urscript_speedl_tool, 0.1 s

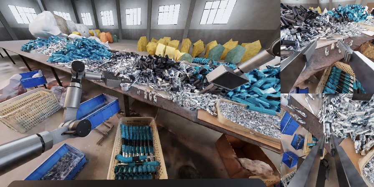R 359 300 454, -36 86 37, 93 34 12, 11. L -78 303 612, 83 34 45, 47 0 -88, 49. Base. Camera 449, 0 56 83, 100 -1 0

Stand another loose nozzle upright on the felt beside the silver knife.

speedl(in_tool([0.027, -0.047, -0.028, 0.13, 0.00, 0.34]), a=5) # right
rq_move(255) # right
speedl(in_tool([0.000, 0.000, 0.000, 0.00, 0.00, 0.00]), a=5) # left
rq_move(115) # left
set_base([0.000, 0.000, 0.00])
